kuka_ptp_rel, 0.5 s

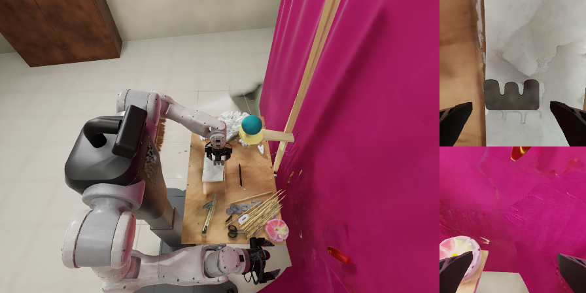R joints -103 -81 89 -109 4 38 5, 464 -202 165, 83 11 -55, 14 -99 1, 80. L joints 100 -40 -73 -104 43 19 -76, 260 316 56, -2 1 -100, -100 6 2, 75. Camera 256 -292 1060, 1 57 -82, 100 -2 0

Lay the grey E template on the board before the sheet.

L: PTP_REL {A1 -2.71, A2 -1.16, A3 5.68, A4 4.67, A5 -0.24, A6 0.44, A7 4.55}
L: GRIP(73.7)
